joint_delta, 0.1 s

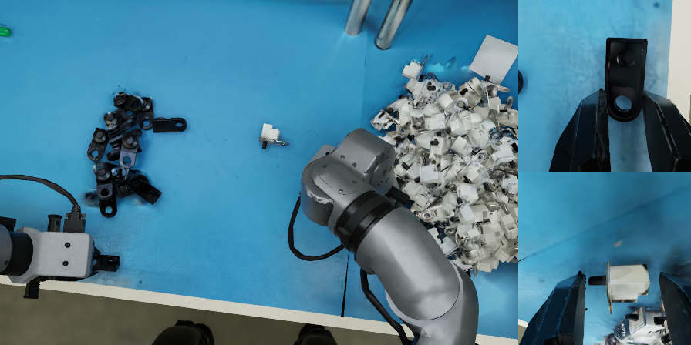R joints -91 -24 95 31 24 81 70, 288 -147 13, -20 -30 -93, 87 -50 -3, 41. L joints -22 102 -49 -9 -38 -10 -48, 183 206 15, 4 -57 -82, -100 -10 2, 19. Camera 173 -9 837, 18 3 -98, 15 -99 0

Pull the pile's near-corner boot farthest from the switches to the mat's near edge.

R494501500501497502498495 L500500500500500500500481
